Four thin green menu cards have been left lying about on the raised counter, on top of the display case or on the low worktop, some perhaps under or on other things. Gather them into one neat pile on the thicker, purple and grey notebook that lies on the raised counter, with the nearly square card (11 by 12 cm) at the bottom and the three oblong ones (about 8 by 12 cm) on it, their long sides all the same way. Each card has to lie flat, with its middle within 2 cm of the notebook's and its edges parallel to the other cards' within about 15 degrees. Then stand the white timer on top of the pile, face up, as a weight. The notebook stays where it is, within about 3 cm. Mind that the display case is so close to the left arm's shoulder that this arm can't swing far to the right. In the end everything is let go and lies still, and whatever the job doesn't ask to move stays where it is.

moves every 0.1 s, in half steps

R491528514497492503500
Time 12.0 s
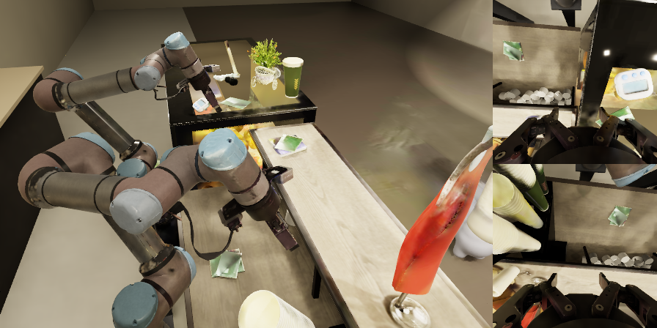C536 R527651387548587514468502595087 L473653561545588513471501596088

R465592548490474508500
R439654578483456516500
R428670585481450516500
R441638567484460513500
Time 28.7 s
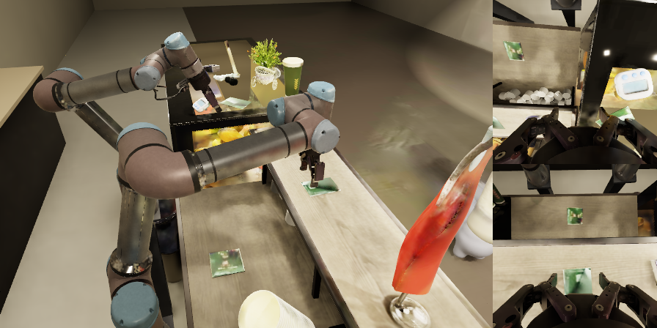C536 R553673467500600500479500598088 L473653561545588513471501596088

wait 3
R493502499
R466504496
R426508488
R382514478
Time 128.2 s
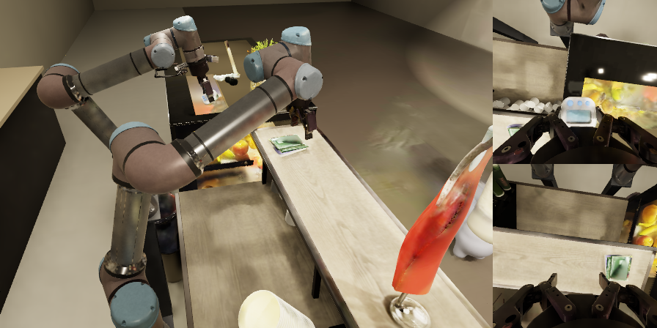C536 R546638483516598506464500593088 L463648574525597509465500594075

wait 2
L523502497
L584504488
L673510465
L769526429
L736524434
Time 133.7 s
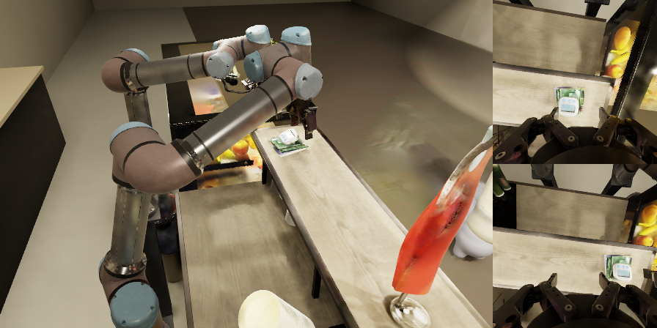C536 R546638483516598506464500593088 L529647537525596509465500594088

hold
hold
hold
hold
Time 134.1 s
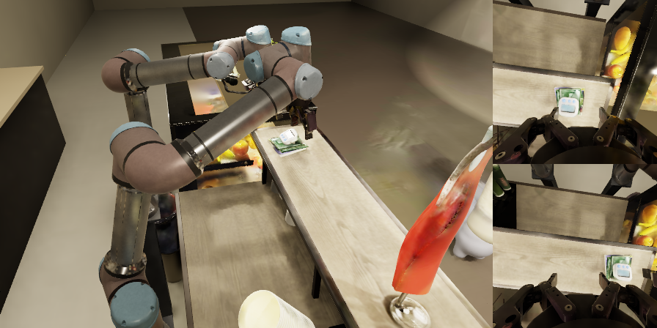C536 R546638483516598506464500593088 L529647537525597509465500594088

hold
hold
hold
hold
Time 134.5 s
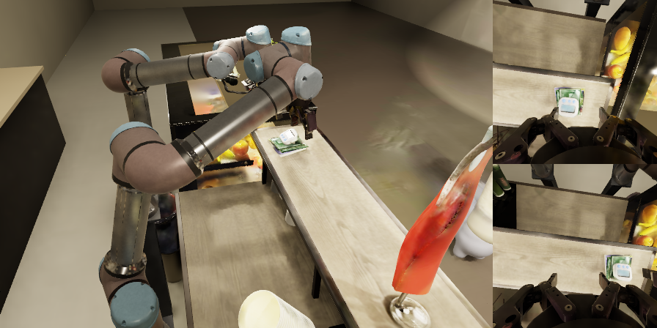C536 R546638483516598506464500593088 L528647537524597509465500594088

hold
hold
hold
hold
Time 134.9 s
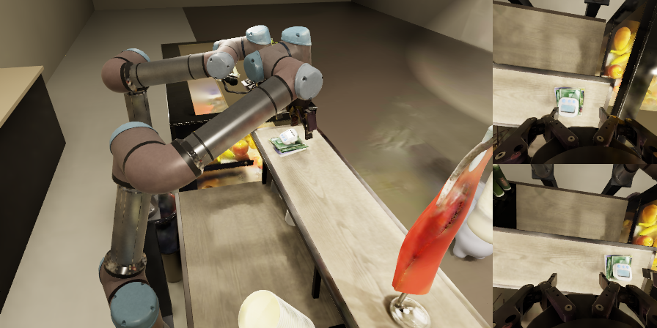C536 R546638483516598506464500593088 L528647537524597509465500594088

done
